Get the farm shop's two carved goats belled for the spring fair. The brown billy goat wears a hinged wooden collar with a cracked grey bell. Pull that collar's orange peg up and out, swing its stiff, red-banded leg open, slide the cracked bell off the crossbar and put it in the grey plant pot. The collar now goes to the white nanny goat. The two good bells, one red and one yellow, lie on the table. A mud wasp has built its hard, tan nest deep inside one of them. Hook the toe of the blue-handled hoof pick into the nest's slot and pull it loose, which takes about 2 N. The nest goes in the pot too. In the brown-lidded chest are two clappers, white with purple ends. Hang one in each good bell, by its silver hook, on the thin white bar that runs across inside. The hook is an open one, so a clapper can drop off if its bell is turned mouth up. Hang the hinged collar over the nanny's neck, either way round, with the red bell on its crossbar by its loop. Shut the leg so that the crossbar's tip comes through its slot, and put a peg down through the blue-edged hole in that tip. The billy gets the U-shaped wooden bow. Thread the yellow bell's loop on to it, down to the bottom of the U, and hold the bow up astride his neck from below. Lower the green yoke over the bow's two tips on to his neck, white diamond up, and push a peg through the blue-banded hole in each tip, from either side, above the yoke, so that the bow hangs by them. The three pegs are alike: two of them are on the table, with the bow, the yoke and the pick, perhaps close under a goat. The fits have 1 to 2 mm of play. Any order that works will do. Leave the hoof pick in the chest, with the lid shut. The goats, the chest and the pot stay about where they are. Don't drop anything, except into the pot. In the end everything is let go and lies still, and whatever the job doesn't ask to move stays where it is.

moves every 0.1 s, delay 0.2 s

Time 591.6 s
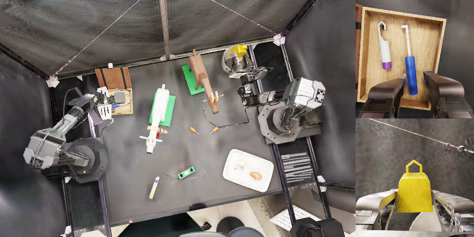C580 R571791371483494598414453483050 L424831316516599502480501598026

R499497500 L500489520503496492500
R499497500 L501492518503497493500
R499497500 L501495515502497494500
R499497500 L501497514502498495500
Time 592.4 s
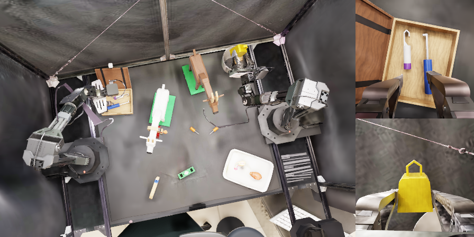C580 R570790371483494598414452482049 L424827324530595507475500597034

L501498510501498498500
L501498507
L501497506
L501498505
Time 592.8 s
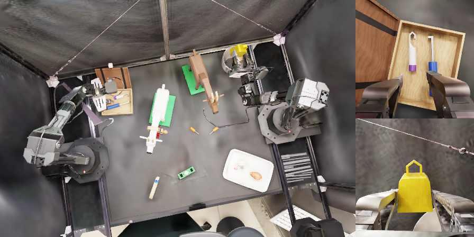C580 R570790371483494598414452482049 L423827326532594509474500597034

L501497505
L501498504
L501498502
hold
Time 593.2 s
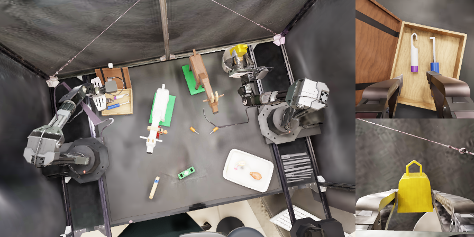C580 R570790371483494598414452482049 L424826327533594509474500596034

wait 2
L502503500
L503507501
L505512501
L506515500
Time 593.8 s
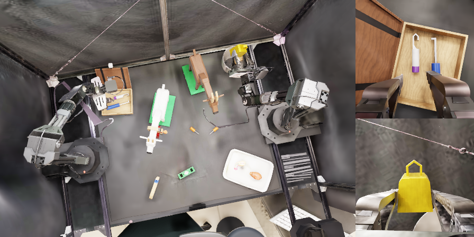C580 R570790371483494598414452482049 L424827328533594510472500596034

L506515499
L504511497
L504509496
L504510495
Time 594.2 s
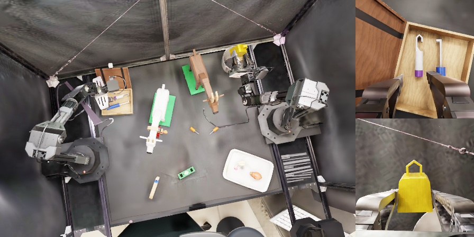C580 R570790371483494598414452482049 L425831330533594511472499596034

L505511495
L505512494
L503509493
L503508493
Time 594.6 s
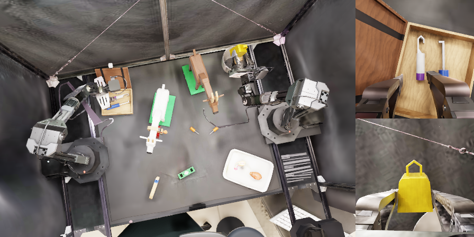C580 R570790371483494598414452482049 L426833330533594511472499596034

L502508493
L502507493
L502505492
L501504493
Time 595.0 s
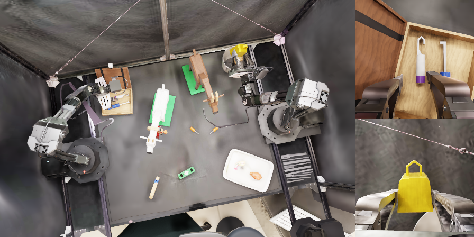C580 R570790371483494598414452482049 L426834330533594511471499596034

L501504493
L501504492499502500495
L501504493499502500495
L501503494499501500492
L501502496499501500492
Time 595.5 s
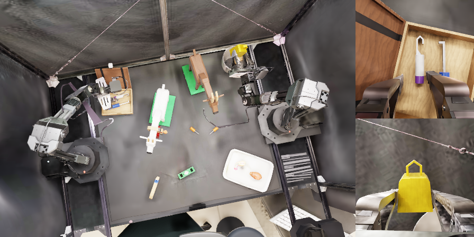C580 R570790371483494598414452482049 L427835329533594510473499596030

L500501498500500500492
L500500499500500500492
L500500500500500500492
L500499500500500500492
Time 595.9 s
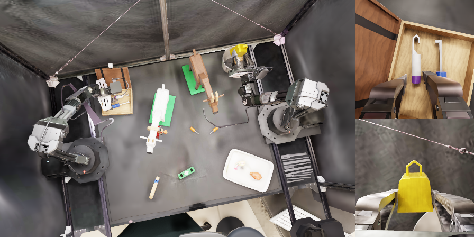C580 R570790371483494598414452482049 L427836329533594510473500596020

L500500500500500500492
L500500501500500500494
L499500501500500500494
L500500501500500500495
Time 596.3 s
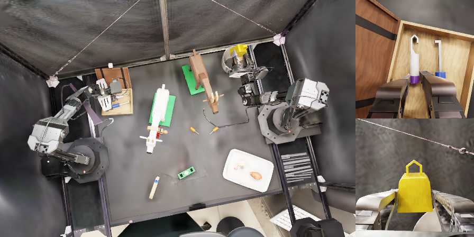C580 R570790371483494598414452482049 L427836328533594509473500596012

L500500501500500500495
L500499501500500500506
hold
hold
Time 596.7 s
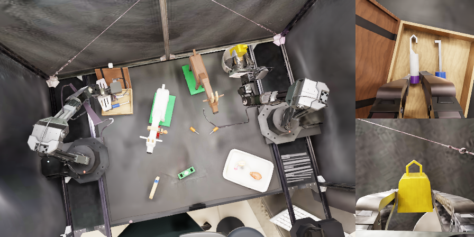C580 R570790371483494598414452482049 L427836328533594509473500596012

hold
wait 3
R501500497499502501490 L500495501500500500490
R502500495498504503490 L499489501
R504499488496508507490 L501476502501500500495
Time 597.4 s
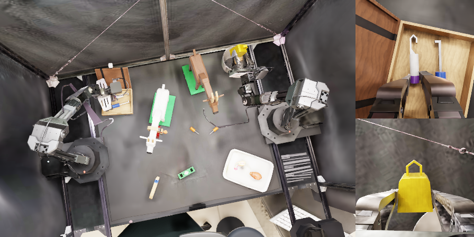C580 R571790371484494599414451483049 L427836328533594509473500596011

R506499483494512510490 L503465503
R506499480493513511490 L511458502503499497500
R507500481493513510490 L519457500503500494490
R506500485494510508490 L519466499503500494490
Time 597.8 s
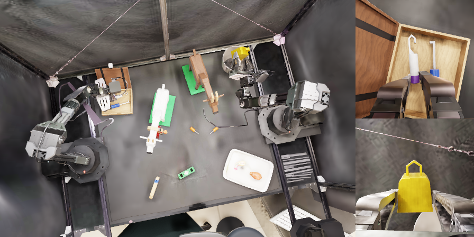C580 R572790367495498600418443495049 L427829327533594508473501596011

R506500486495510507490 L523468499503500494490
R506500485495510507490 L526467497503499493490
R505500484494510507490 L530465495504500492490
R504499484494510508490 L532464495504500491490
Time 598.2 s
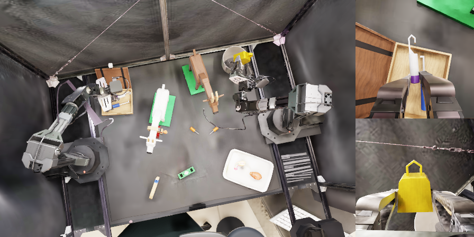C580 R575790361510507599426434512049 L435818324539592509473502596011

R504499484494510508490 L532464495504500491490
R505499483494510508490 L531464495504499491490
R505500483494510508490 L532464495504499491490
R505500483494510508490 L533464495503500490490
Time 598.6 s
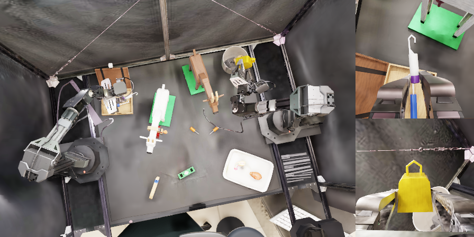C580 R577790357520514597434429524049 L444809321546588511474501596011

R505500483494510507490 L533465494503500490490
R504499483494510508490 L533465493503500491490
R503499482494510508490 L534465493504500491490
R503499482494510508490 L535466493504500491490
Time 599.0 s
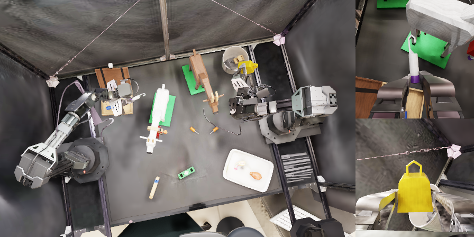C580 R579790351530524592445425537049 L454800317554583513474502597011

R502499482494510508490 L535467493504500490490
R502500482494510508490 L536468492503500490490
R502500482494510508490 L536468492503500490490
R502499482494510508490 L537469490503500490490
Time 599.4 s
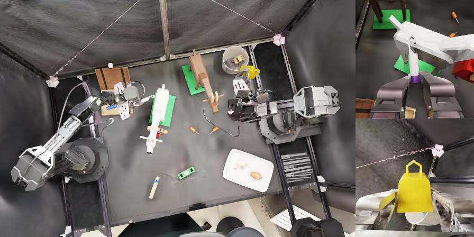C580 R580790344540535585460423551049 L466790313563577514475502597011

R502499482494510508490 L538469489503500490490
R501499482494510508490 L538470488503501490490
R500499481494510508490 L538472487503501490490
R500499481493510508490 L538474487503500490490
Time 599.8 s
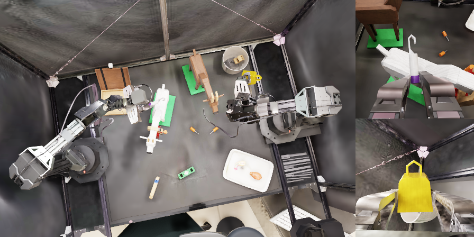C580 R582790339547545576475424560049 L479783308570570515477503597011

R500498481493509507490 L538477486503500490490
R500499481493510507490 L539479484503500490490
R499498481494510508490 L539480483503500490490
R499498481494510508490 L538481484502500491490
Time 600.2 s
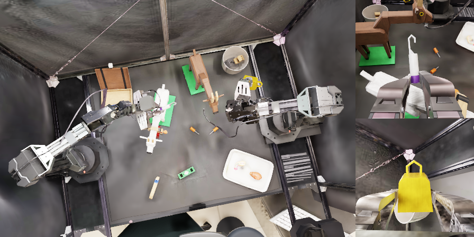C580 R582790333551554567489427568049 L489778302576564516478502597010

R498498482494510507490 L538482482503500491490
R499498481493511507490 L538483482503500490490
R498498482493510507490 L537483481504500489490
R498498482493510508490 L537486479504500489490
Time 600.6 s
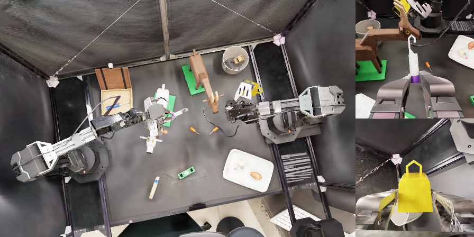C580 R582790327553563556505432573049 L501774295581556516479503598010

R498498482494511508490 L537486478503499489490
R498498483494511507490 L536488477503499489490
R497498482493512507490 L535490475504499489490
R496498482493512508490 L534493474505499488490
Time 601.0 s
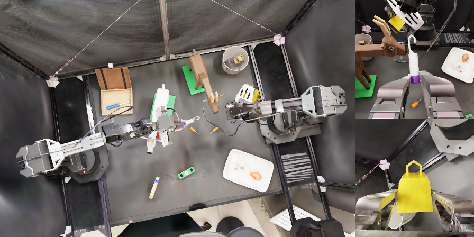C580 R581789320553572544520438576049 L513773287586547518479502598010

R497498483493511507490 L531493475505499488490
R496498482493511508490 L528497472505498488490
R496497482493512508490 L524502471505497487490
R495497483493511507490 L520504471505497488490
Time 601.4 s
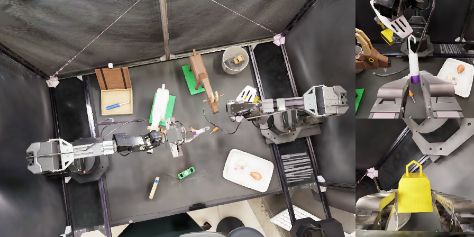C580 R580789314551580530537448577049 L524774276591535521478500598010

R494498482493511507490 L513512470505497488490
R494498481492511508490 L506518471505497488490
R494497482493511508490 L503517472505497488490
R493497481493512508490 L497519473506498486490
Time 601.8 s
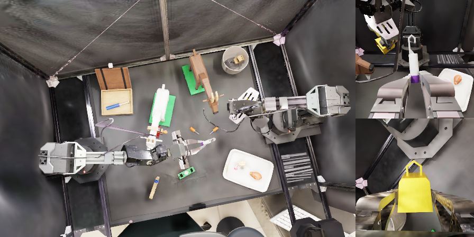C580 R579788309548585519550456574049 L529778267594523525475498597010

R492497479492513509490 L491521473507498485490
R493497483493511508490 L490517479506499487490
R492496480492512509490 L488515482507500486490
R490495477491514510490 L484518487507501484490
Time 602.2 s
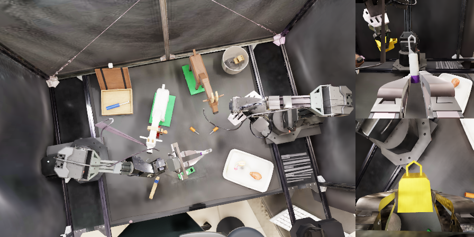C580 R578787302541591504565468568049 L528787256595505529471495596010

R489494473489516511490 L485517491508502482490
R489494472489517511490 L489513495508504482490
R489494472489517511490 L495507500506504486490
R490495472489516510490 L499502503504503489490
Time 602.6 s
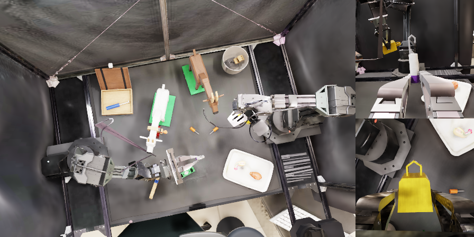C580 R575785294529595488580483558049 L523794252595485527471492595010

R490495472488517510490 L500499506502501494490
R491496472488517510490 L501495504501501496490
R491496472488517510490 L502494503500500497490
R490495472488517509490 L502493503
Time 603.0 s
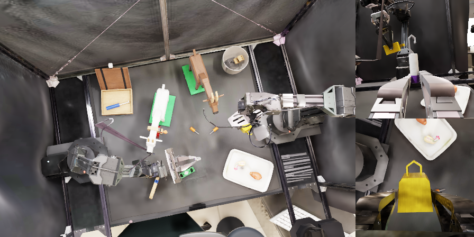C580 R571783285512595473591500541049 L523797252595478524474489596010

R490495472488517509490 L501493504
R490495472488517509490 L501494504
R489496472488516509490 L501494503
R489496473487516509490 L501496502
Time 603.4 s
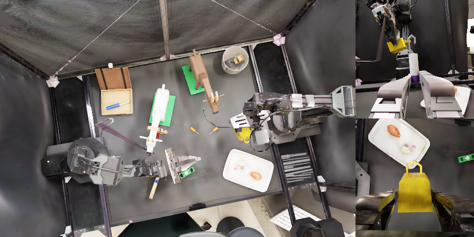C580 R568780277493592461597516520049 L523796253594477524473490596010

R489496473488516509490 L501497500
R488495474488516509490 L500497500
R488495475487516509490
R488495477487516509490
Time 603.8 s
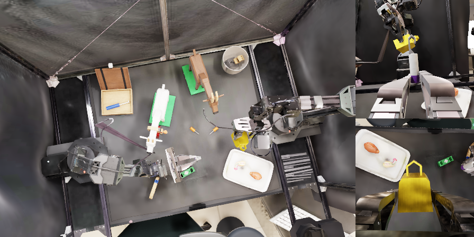C580 R565778269474585453596529499049 L523796253594476524473490596010

R488496478486516509490 L500498500
R487496479486516509490
R486495480485516509490
R486495481485515509490
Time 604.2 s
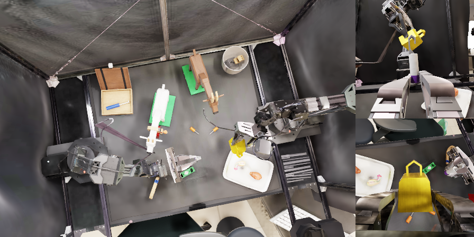C580 R561776263455573449589539476049 L523796253594476524473490596010

R485495483485515509490
R485495484484515509490
R484495486484514509490
R484496488484514509490
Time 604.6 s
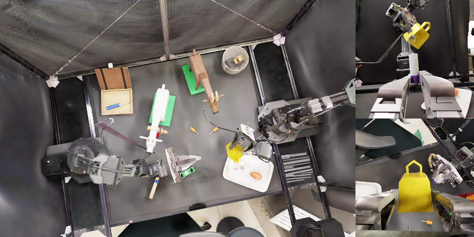C580 R558774258440560447580543457049 L523795253594476524473490596010

R484496490484513508490
R484496491484513508490
R482497493483513508490
R481498493484513509490
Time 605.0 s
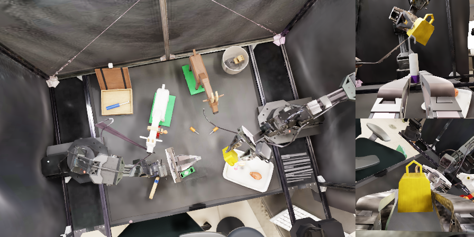C580 R552771253424540448565541436049 L523795253594476524473490596010

R481498494483512509490
R482499496483512509490
R482499497484511510490
R482498497484510511490
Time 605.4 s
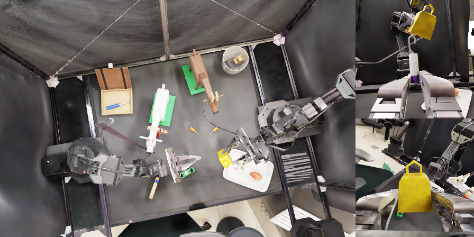C580 R546770251414521454551532420049 L523795253594476524473490596010

R482497498484510511490
R484498499486509510490
R488500499490506508490
R490501500491505506490
